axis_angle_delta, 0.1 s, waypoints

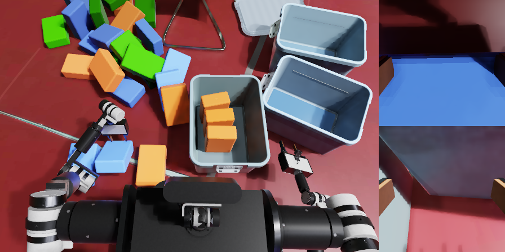R 404 -456 196, 93 3 -36, -10 -93 -35, 74. L 459 431 69, -21 -1 -98, 4 -100 0, 74. Camera -44 30 1406, 41 1 -91, 3 -100 0

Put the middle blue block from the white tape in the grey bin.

left position: 1.2 0.1 -1.4; rotation: -0.19 0.71 -0.68 0.5
